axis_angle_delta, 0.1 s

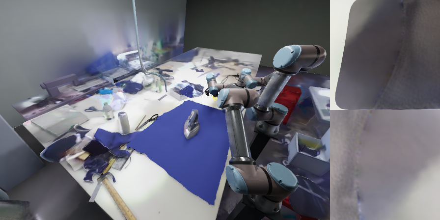R 312 -552 70, 6 -16 -98, 21 -96 17, 1. L 476 -486 74, -23 -51 -83, -20 86 -47, 0. Camera 250 837 779, 45 -68 -58, -83 -55 0

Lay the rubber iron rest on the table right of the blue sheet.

right position: -4.1 -3.7 -1.5; rotation: 0.06 -0.08 -0.99 4.9; gripper: 0.0
left position: -4.7 -5.5 -1.5; rotation: -0.05 0.07 -1.00 5.4; gripper: 0.0
